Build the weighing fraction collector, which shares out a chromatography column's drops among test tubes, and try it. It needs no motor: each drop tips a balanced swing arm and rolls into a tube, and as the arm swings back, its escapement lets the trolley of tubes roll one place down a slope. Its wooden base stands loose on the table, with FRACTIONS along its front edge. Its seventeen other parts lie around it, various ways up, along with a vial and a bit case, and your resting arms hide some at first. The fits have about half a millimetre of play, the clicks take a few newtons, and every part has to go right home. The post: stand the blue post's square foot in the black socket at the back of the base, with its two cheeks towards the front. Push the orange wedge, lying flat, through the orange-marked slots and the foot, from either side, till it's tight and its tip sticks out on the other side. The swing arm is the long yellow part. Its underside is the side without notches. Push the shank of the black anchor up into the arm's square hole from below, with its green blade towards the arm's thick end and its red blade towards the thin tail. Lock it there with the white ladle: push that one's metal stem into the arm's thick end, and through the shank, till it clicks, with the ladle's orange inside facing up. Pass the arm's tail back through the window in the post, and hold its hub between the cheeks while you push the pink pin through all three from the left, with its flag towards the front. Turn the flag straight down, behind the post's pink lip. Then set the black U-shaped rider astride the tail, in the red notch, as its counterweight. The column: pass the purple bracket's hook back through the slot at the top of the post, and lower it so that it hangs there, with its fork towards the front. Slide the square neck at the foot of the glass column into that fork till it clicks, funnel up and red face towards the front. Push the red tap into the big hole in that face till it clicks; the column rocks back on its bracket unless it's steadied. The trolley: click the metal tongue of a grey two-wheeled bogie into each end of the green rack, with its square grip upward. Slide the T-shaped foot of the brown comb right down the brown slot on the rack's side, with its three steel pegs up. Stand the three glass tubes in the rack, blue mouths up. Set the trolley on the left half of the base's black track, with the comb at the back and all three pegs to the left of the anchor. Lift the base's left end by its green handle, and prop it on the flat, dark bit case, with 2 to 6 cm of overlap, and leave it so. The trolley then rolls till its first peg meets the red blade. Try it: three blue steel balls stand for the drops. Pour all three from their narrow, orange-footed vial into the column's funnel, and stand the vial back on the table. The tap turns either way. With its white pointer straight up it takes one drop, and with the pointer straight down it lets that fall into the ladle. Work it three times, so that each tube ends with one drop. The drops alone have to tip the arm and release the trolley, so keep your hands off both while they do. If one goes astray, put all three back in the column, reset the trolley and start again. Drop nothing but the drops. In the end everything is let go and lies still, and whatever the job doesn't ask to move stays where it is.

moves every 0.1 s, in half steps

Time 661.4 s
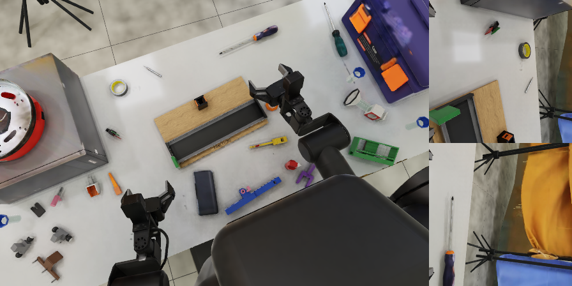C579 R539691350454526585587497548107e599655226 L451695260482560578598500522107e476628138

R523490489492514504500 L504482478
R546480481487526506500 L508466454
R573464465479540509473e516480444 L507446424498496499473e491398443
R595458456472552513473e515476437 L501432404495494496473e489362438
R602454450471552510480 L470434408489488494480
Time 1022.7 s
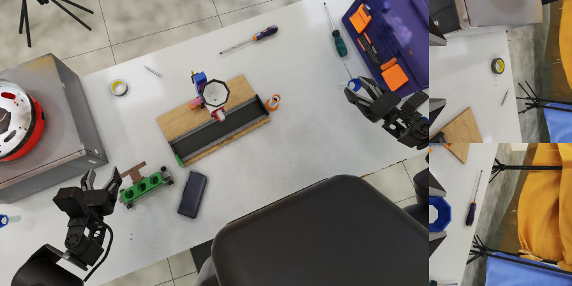C579 R605681330437521575574485566040e646603270 L423681268492554584600500510060e403587176

R420508415520458499490
R416502422518460496490
R409498428517462494490e500504496
R402496432514464492490e507488494
R403492434512466492490
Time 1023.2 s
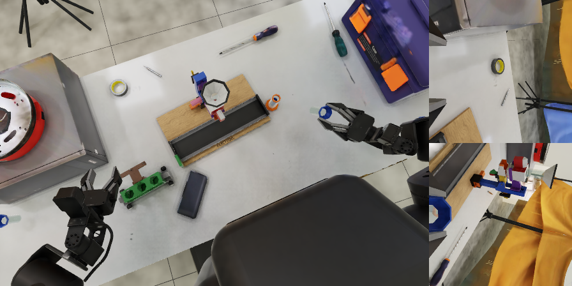C579 R583682311416516552546471584040e645607270 L423681268492554584600500510060e403587176

R396492436509466488490
R392490441505468487490
R388484444503470486490
R387486443504472484490
R385484443506472485490
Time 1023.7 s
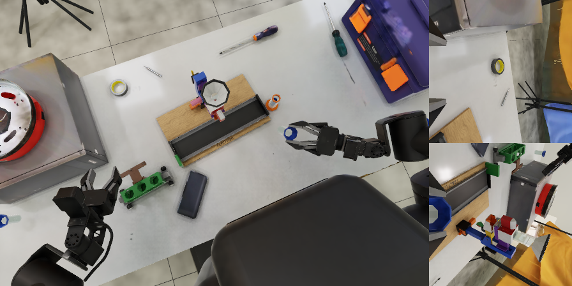C579 R553682293407529524512462592040e646600271 L423681268492554584600500510060e403587176

R385484441506472485490
R387484441505474487490
R384484438507476488490
R383484436509476488490
R383484436509476488490
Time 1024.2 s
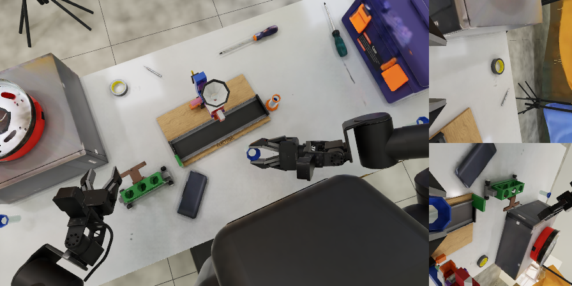C579 R525682277410544505484457589040e642606274 L423681268492554584600500510060e403587176

R382484438508476490490
R380480437507476492490e446592514
R380482445503478491490e429604514
R378484449496482492490
R375482458489484494490
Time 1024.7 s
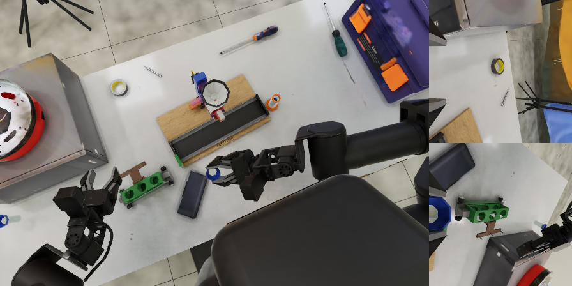C579 R499681264416554491463457583040e627626280 L423681268492554584600500510060e403587176

R371482469484486492490
R371484487475488493490
R369482497466492494490
R372500511464496493490
R372512511462496494490
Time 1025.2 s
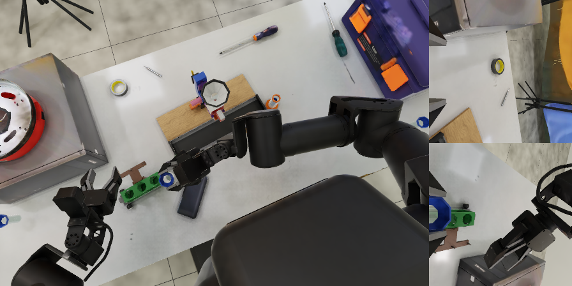C579 R464679260423554465451487586040e592643285 L423681268492554584600500510060e403587176

R399544508470498495490e396532477
R422564503480500497490e417526470
R458566493487500495490
R478552490494500498490
R493528491
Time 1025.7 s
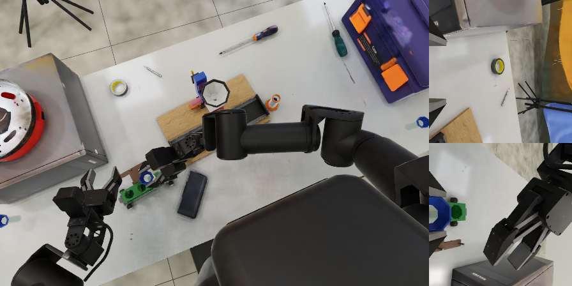C579 R450691261424550458451499587040e576647281 L423681268492554584600500510060e403587176

R500512489
R498500493
R498500493
R498500493
R498500493
R498500493
R500500494
hold
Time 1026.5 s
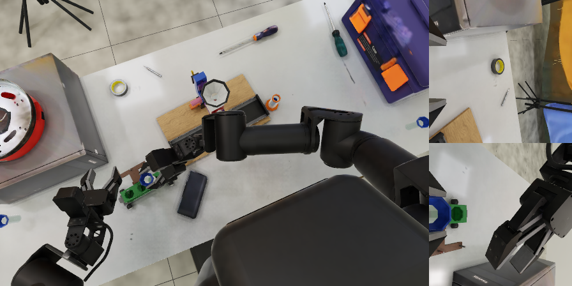C579 R450692260425550458451499587040e576648280 L423681268492554584600500510060e403587176

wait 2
R503502499
R502504501
R503506503499500497490
R505508504
R503506503
R501506503
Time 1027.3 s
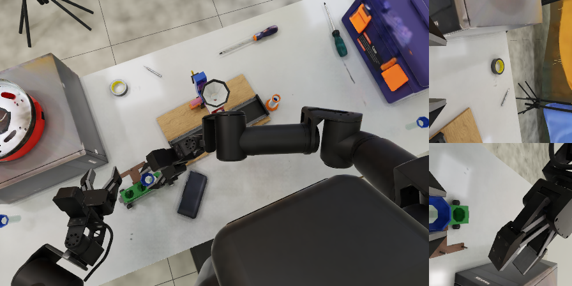C579 R450693260425551458451500587040e576648280 L423681268492554584600500510060e403587176

R501508503
R500508500e497494509
R500506500e497494509
R500504504
R500506504
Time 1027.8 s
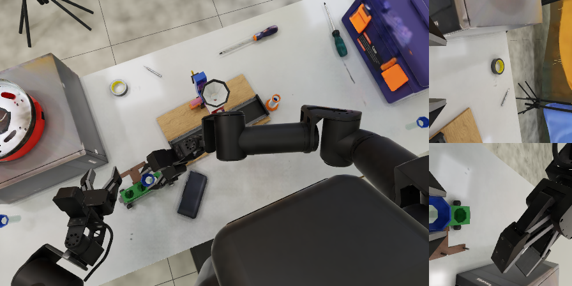C579 R450694260425551457451501587040e575647281 L423681268492554584600500510060e403587176

R500506504
R501506503
R501506503
R499510502
R500514500
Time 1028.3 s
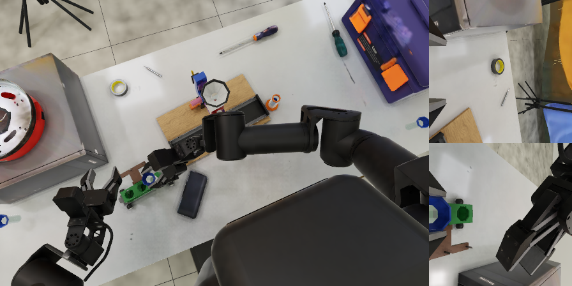C579 R450696260425551458451500587040e575647281 L423681268492554584600500510060e403587176

R501512498
R502514501
R500514500e493496506
R500512500e495494507
R499512502
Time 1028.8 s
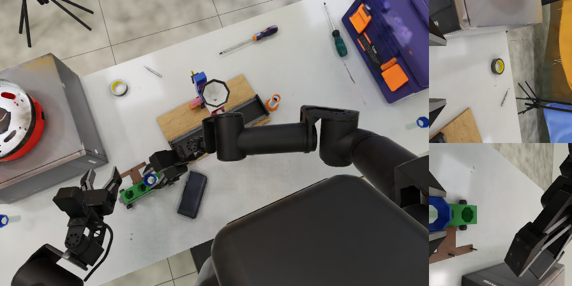C579 R450699260425551457451501587040e574647281 L423681268492554584600500510060e403587176

R499512502
R499510502
R499512502
R500514500
R502512501
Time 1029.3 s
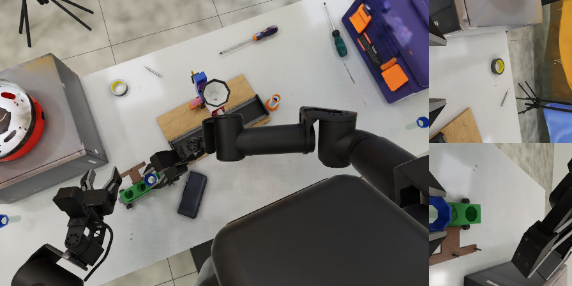C579 R450702260425551458451500587040e574647280 L423681268492554584600500510060e403587176

R502512501
R500514500
R501512498
R500510500
R500508500
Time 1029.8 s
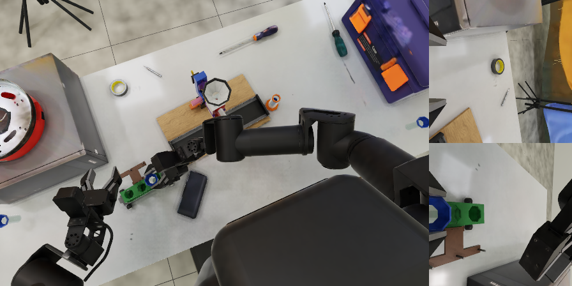C579 R450704260425551458451500587040e573648280 L423681268492554584600500510060e403587176

R500508500
R502508501e495494509
R500506500e495494509
R501506503
R500506504
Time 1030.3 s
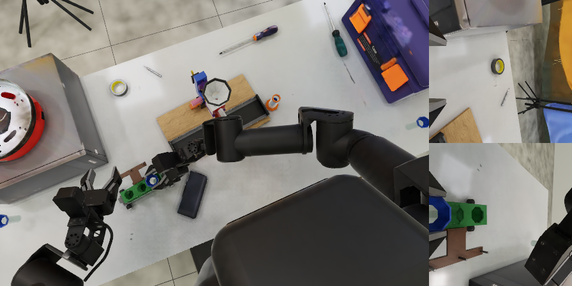C579 R450706260425551457451501587040e572647280 L423681268492554584600500510060e403587176

R500506504
R499506502
R501508503
R501506503
R501506503
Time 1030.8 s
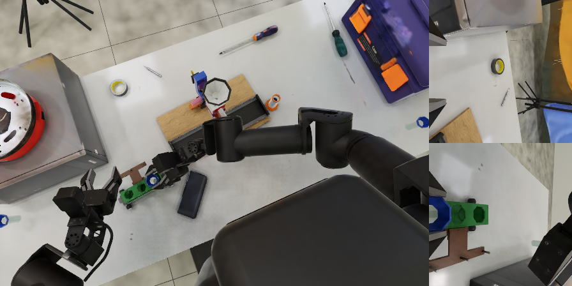C579 R450707260425551457451500587040e572648280 L423681268492554584600500510060e403587176

hold
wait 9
R499498502500500500517
R499498502500500500517
R500500500500500500515
hold
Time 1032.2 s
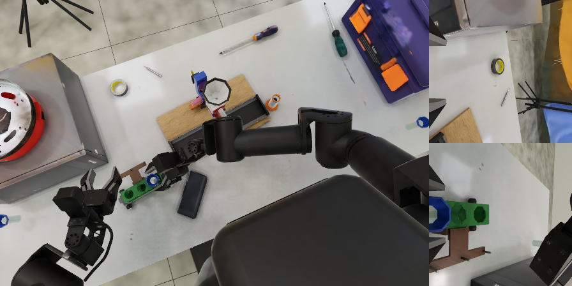C579 R450708260425551457451501587055e572648280 L423681268492554584600500510060e403586176

hold
hold
hold
R502498501500514500500 L477504487494498498500
R504496501500528500500 L451506476489494496500
R520488497497528501500 L418508463484488496496
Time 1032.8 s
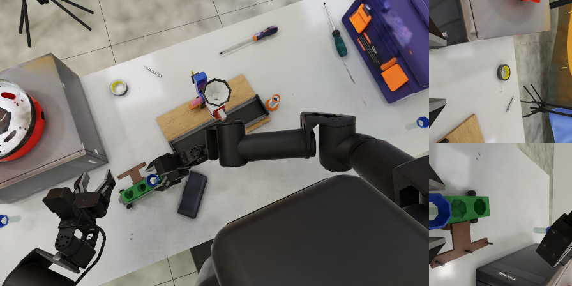C579 R450707261420551468462500593055e576649278 L416682264491559580599497513060e403582176

R530482500497524501500 L400510454479486494500
R549472512498514499500 L392510452476484495500
R564462517 L391508454478484496500
R586454534500508500500 L393508456479486494500
R599450537500512500500 L391508455479486494500
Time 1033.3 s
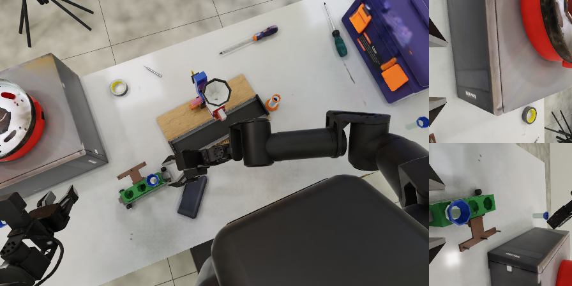C579 R466698266417551477474500596055e595646278 L389686252486575564596495528057e404571175

R607454539500518500500 L390506457479484494500e501472515
R608458542500522500500 L389506455479484494500e497480520
R611462541498524499500 L392508452476486495500
R610464543500526500500 L392510452476486495500
R610466543500528500500e603438463 L391508455479484494500
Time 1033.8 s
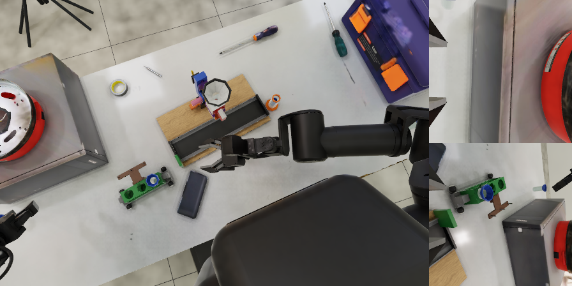C579 R494688278414551496495500600055e623633276 L361689239483588545590496542057e404570179

R613470541498530499500e597428463 L391510455479484492500
R612472543498534499500 L391508455479484494500
R614474544499534497500 L390508457479484494500
R613476541499532497500 L408506466483486494500
R612478543499534497500 L422504474489486496500
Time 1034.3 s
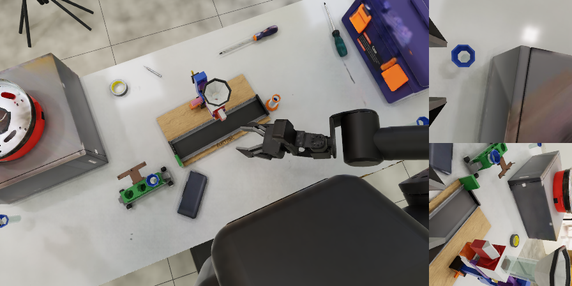C579 R523680291417551523527500596055e643610270 L336692226485596523585500553057e401585181

R611480545499536497500 L449500488494490498500
R611482545500534496500 L471496504501492498500
R610486549498534495500 L486494508
R608490555497536497500 L497496509
R603498568499538497500 L499498504
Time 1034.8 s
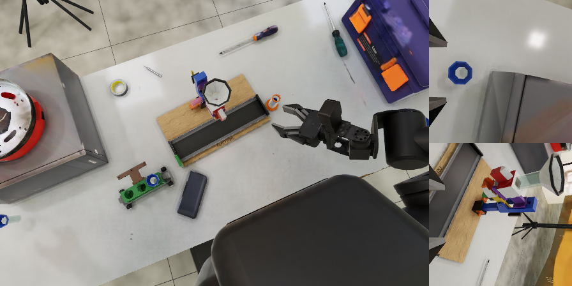C579 R547675305428551547555500584055e648588271 L331692225485597521582500557057e402596183

R598506575499538497500
R563520579499530497500
R530532581500522496500
R495524564502512501500
R482516544
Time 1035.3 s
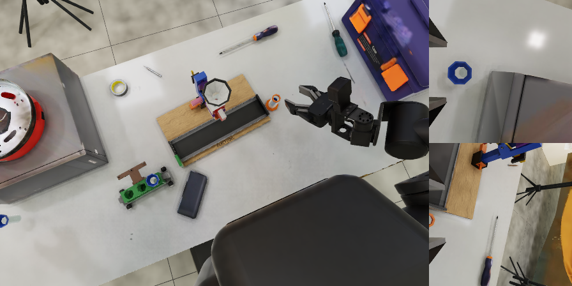C579 R561681324442553562573499568055e648590271 L331692226485597521582500557057e402597183

R485508522
R494498511
hold
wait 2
L497514501
L496528505500502500500
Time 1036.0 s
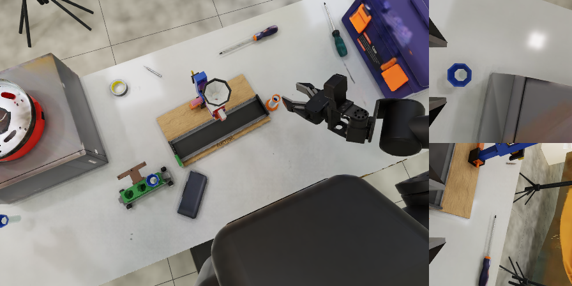C579 R559682326442553562573500568055e647593271 L330694225485597521583501556057e402599184

L500544513
L497552514502502501500
L497552514
L495540513
L495530513
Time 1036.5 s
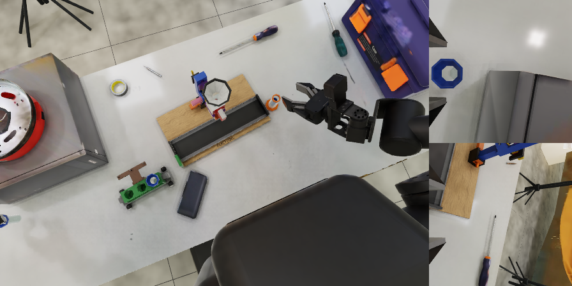C579 R559682326442553562573500568055e647593271 L329705228485597521583501555057e404610190

L497522509
L497518508
L496516505
L498516506
L499514504
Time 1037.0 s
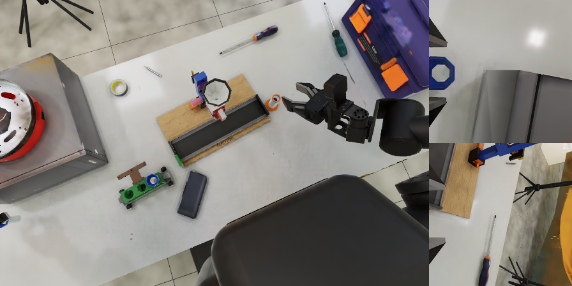C579 R559682326442553562573500568055e647593271 L329710229485597521583500555057e405614195

L499512504
L499508504
L499508504
L497510503
L499508502500500500460
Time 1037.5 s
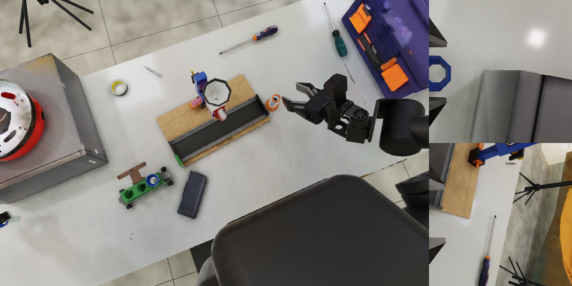C579 R559682326442553562573500568055e647593271 L328712230485597521583500555051e405616198

L499502502500500500460
L497500501500500500460
L499500502500502500461
L499500502500502500461
L500500500500500500461
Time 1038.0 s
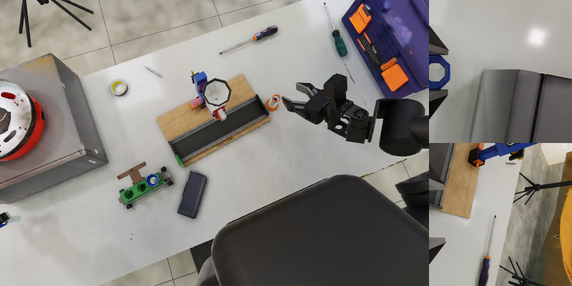C579 R559682326442553562573500568055e647593271 L328712230486597521583500555040e405616199

hold
hold
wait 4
L498486499
L498474499
L524442505498514499490
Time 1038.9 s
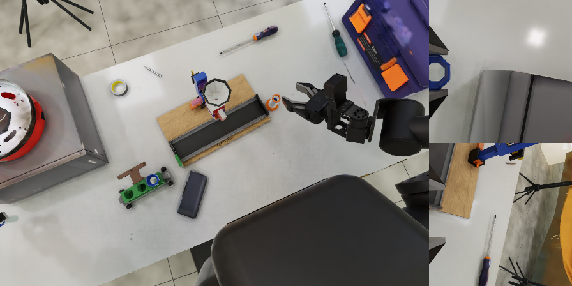C579 R559682326442553562573500568055e647593271 L329708231486597522584499555040e404613196

L552420510498528495490
L585440512492548493490
L613476516491558490490
L630496518490562488490
L627496515491560490490
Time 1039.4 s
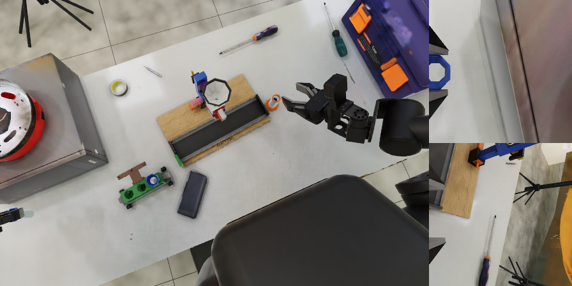C579 R559682326442553562573500568055e647593271 L353696237503598520599494513040e401592182

L627494519493558491490
L625492518495556490490
L626488523499556491490
L624486522498554493490e499450515
L626486523500550496490e500456517
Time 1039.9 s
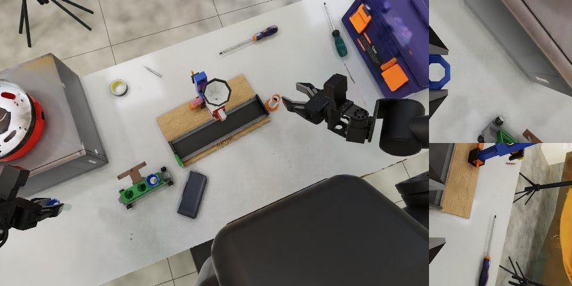C579 R559682326442553562573500568055e647593271 L385693243517598513593488464040e401579183

L623486524501550496490
L625484525504548495490
L624480529507544498490
L623478526508542501490
L623476526508540501490
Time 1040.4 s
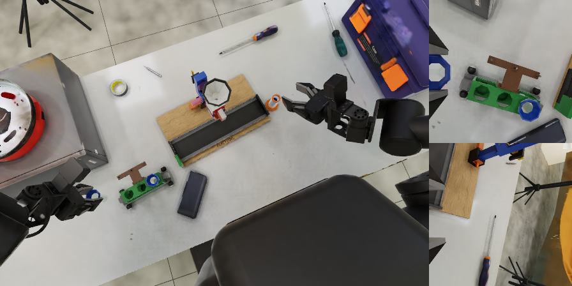C579 R559682326442553562573500568055e647593271 L416688250521597509570491429040e401577184

L622478528510538502490
L625480531515536501490
L604502523513530500490
L576522513506522500490
L548520507503508497490
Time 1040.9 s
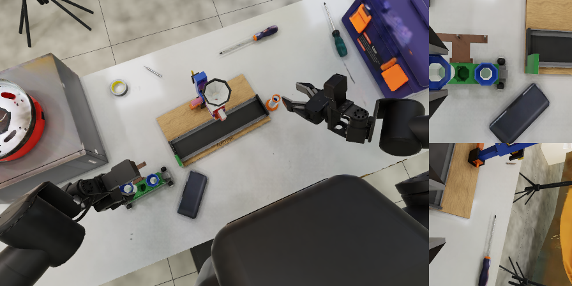C579 R559682326442553562573500568055e647593271 L439689255521597511549499413040e402597180

L535522509504500495490
L512530507503502499490
L509522499
L503508499
hold
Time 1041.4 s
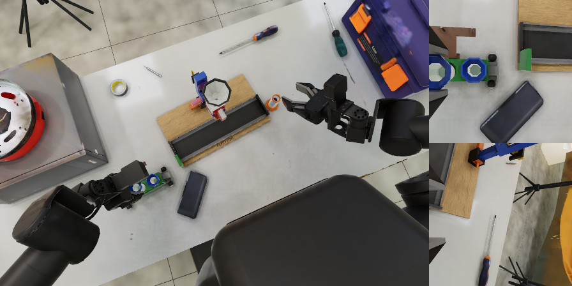C579 R559682326442553562573500568055e647593271 L443693255522597512548499413040e405606178

hold
hold
L497502501
L495504502
L495504502
L497504501
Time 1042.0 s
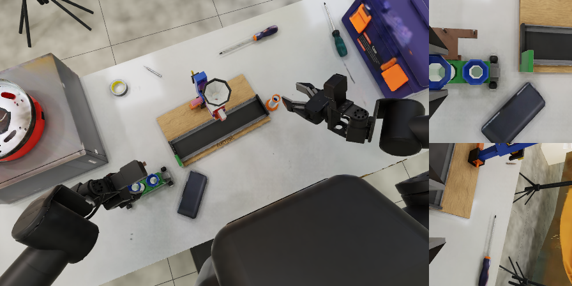C579 R559682326442553562573500568055e647593271 L442694256522597512549500413040e405606178

L500506500
L502506501
L502504501
L502504501
L500506500
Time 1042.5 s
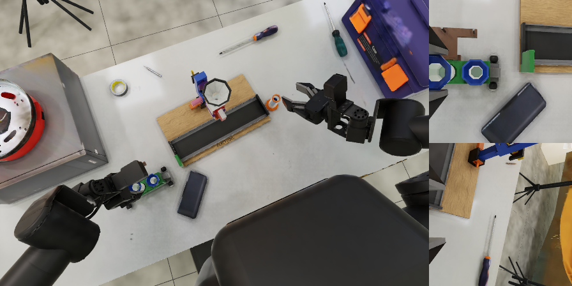C579 R559682326442553562573500568055e647593271 L442695256522597512548500413040e406607178

L500506500
L500504500
L502504501
L502508501
L502512501
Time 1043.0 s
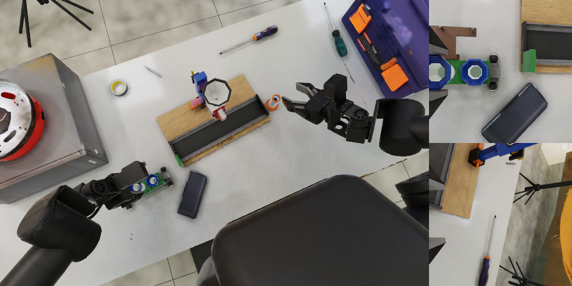C579 R559682326442553562573500568055e647593271 L441697256522597512548500413040e406608178

L500512500
L502510501
L502512501
L502512501
L500510500
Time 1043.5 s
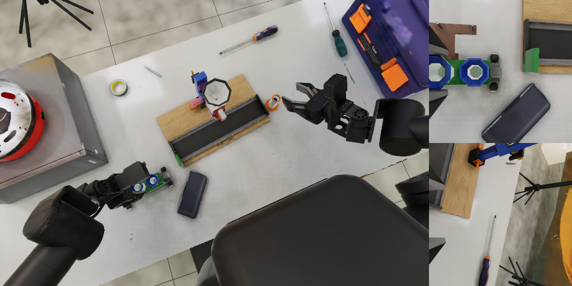C579 R559682326442553562573500568055e647593271 L441699256522597512548500413040e407611177

L500510500
L502512501
L502512501
L502512501
L502510501
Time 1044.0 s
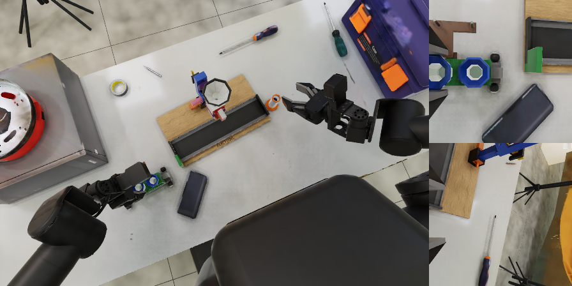C579 R559682326442553562573500568055e647593271 L441702256522597512549500413040e408612177

L502510501
L502512501
L501512498
L502508501
L502506501
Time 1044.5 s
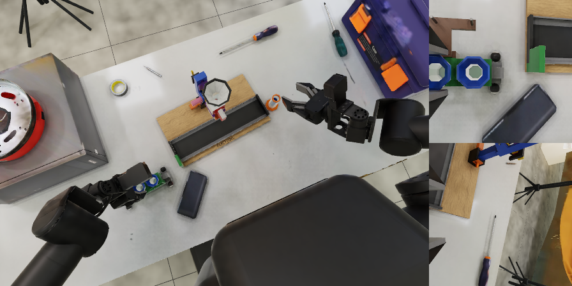C579 R559682326442553562573500568055e647593271 L442705256522597512548500413040e408614177

L502506501
L500506500
L502506501
L502506501
L502506501
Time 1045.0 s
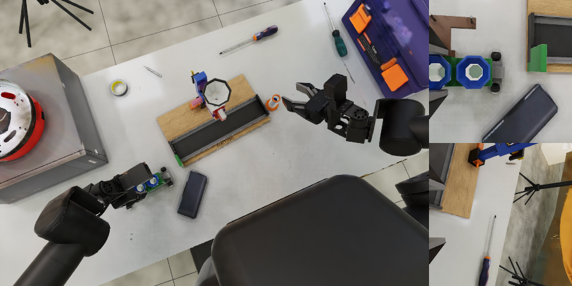C579 R559682326442553562573500568055e647593271 L442706256522597512548500413040e409615177

L500506500
L502506501
L502508501
L502504501
hold
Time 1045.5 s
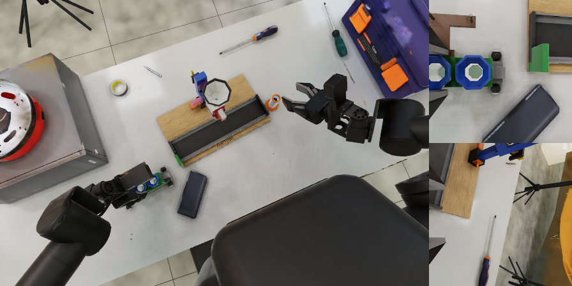C579 R559682326442553562573500568055e647593271 L442708256522597512548500413040e409616177

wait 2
L502500501500500500517
L500500500500500500517
L500500500500500500515
L500500500500500500505
hold
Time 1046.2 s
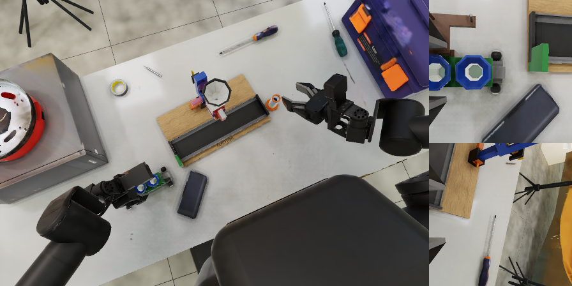C579 R559682326442553562573500568055e648593271 L442708256522597512548500413055e409615177

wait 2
R527506497498512499500 L496490499
R554512492498524499500 L493478495
R589528479496536499487 L488458498503498499500
R612536473494548500487 L487442500505494498500
R624542469492550499491 L489448513510486495500
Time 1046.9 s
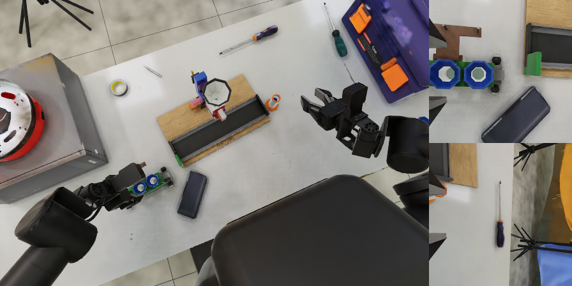C579 R578685325464553577591502542044e648593269 L440698256524596516553501415055e405605177

R622540470492550499500 L495460519516480491500
R622540470492550497500 L499470521517476489505
R618538469494550500500 L495478519516478491505e527534444
R620538470494550500500 L491480524519470488500e570628374
R617538471494550500500 L507468551534454476500e597678340
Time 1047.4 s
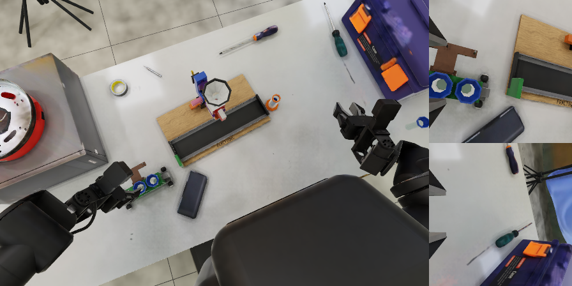C579 R609693319502556583600504495043e649597266 L439692260527590533568506427060e401587181

R617534473494550500500 L510460572545444472500e621706327
R617534471494550500500 L508458577548436469500e648734318
R617532471496550499500 L506458581551432466500e675760313
R617532473496550499500 L504460580552428464500e706784311
R617532473494550500500 L502464575549430465500e730800314
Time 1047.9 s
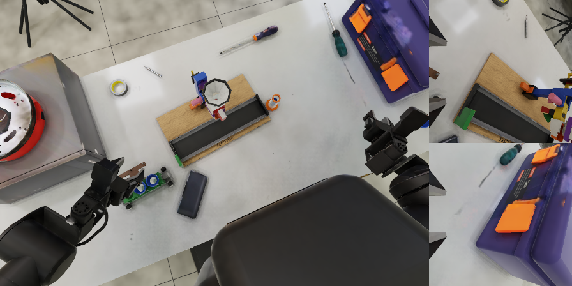C579 R641702312539560569586503449043e649602263 L441686272525572565590508457060e403591176

R613528476496550500500 L500470568546434468500e758814316
R612526479498550499500 L497476554537446475500e768810315
R612526479498550499500 L506502517514474484500e785802300
R602522482498546499500 L502504505505488491500e787790288
R592518487498540499500 L502504501502492494500e786784285
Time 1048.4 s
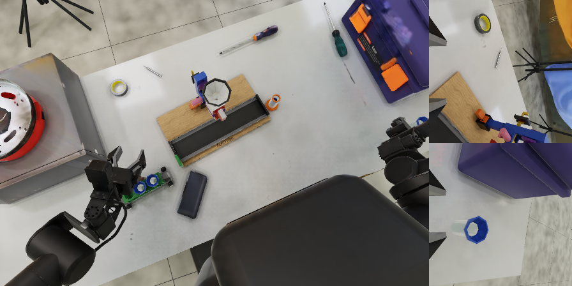C579 R670710306565563543555500416043e648604263 L441681282512553584599501485060e403598179

R567514493500528500500 L501504498501494496500e786778285
R548508496500520500500e502506490 L500506496e785774287
R525506494498510499500e502506488 L498506493e782768289
R513500494 L495506492e780760296
R502500494 L481504487497494501500e771740308
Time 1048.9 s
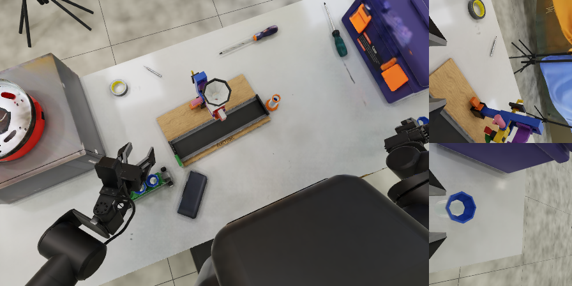C579 R678711305570563534544500410043e648605262 L450681285520550584598498478060e411610170

L444504477496484505500e743690342
L414510468491476507500e682614401
L431508473492480504500e593544455
L477498492500492500500
hold
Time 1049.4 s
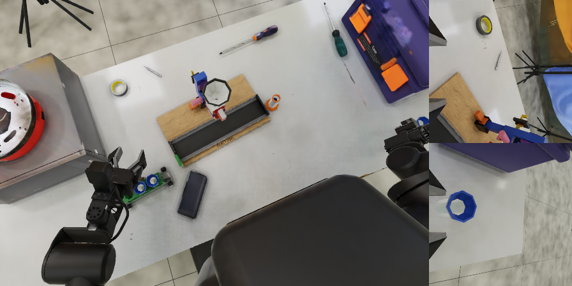C579 R678712305570563534544500410043e648606261 L441682282511553584599500487060e438632152

hold
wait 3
R492500504501506496500
R483502505502514494500
R472508507505522493500
R470506512506522489500
